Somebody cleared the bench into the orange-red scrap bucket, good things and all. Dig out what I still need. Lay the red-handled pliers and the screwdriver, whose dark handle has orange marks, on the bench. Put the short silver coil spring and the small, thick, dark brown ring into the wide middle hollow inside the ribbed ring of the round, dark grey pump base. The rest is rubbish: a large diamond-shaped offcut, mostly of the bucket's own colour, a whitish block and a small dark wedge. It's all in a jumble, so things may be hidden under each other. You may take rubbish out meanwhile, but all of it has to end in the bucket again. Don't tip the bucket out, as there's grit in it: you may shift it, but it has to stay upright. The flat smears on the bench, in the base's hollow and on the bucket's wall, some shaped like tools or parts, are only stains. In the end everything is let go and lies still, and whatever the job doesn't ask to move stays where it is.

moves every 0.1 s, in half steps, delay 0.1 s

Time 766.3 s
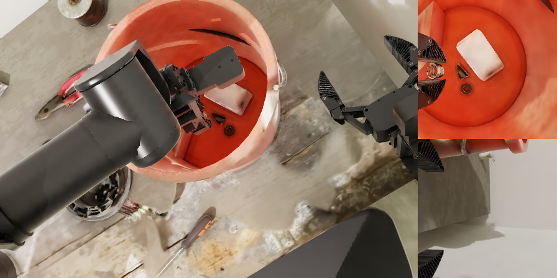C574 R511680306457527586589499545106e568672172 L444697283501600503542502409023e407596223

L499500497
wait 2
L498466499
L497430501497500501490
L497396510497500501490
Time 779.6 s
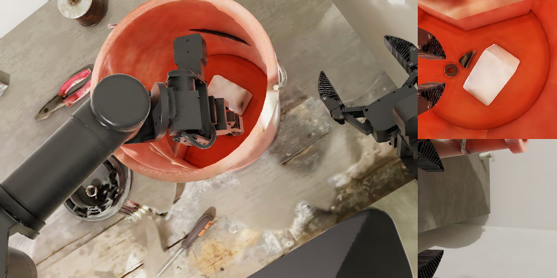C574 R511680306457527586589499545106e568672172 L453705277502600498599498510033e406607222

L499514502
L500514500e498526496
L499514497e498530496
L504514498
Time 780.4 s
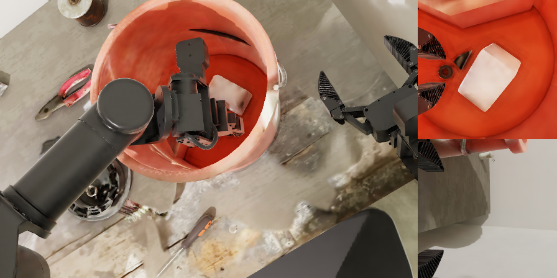C574 R511680306457527586589499545106e568672172 L453710277503600499599498511033e406612222

L500512500e502520497
L499514497e500522496
L504514498
L502510501
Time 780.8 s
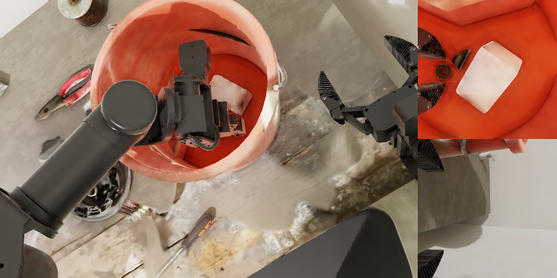C574 R511680306457527586589499545106e568672172 L453713277502600499599498510033e407615221

L502508501
L501510498
L501512498
L499514497
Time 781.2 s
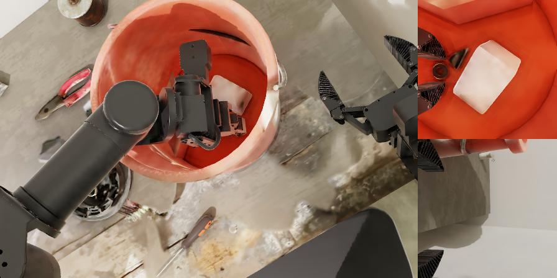C574 R511680306457527586589499545106e568672172 L453714277503600499599498510033e407616222

L499514495
L499516495
L499516495
L500500500
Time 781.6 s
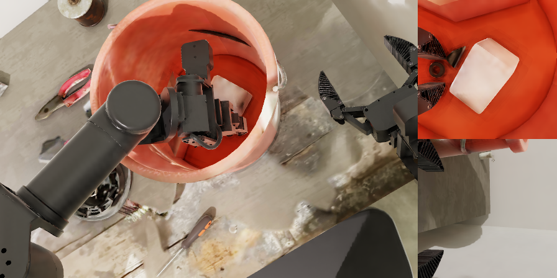C574 R511680306457527586589499545106e568672172 L454715278503600500599497510033e408616222

L500500500500500500500
hold
hold
hold
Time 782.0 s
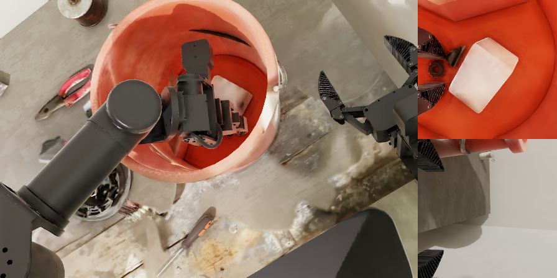C574 R511680306457527586589499545106e568672172 L454715278503600500599497510034e408616222

L498500499
L498500499500500500466
L498500499500500500466
L500500500500500500475
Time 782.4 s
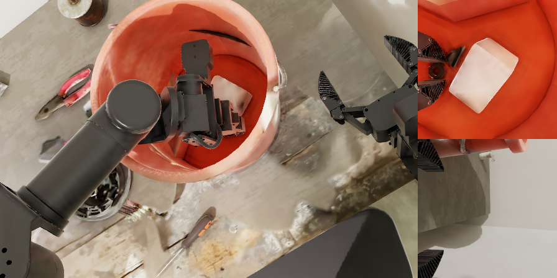C574 R511680306457527586589499545106e568672172 L454715278503600500599497510025e408616222

L501502498500500500478
L501502498500500500478
L500500500500500500478
L500478500
L500456500
L500426504
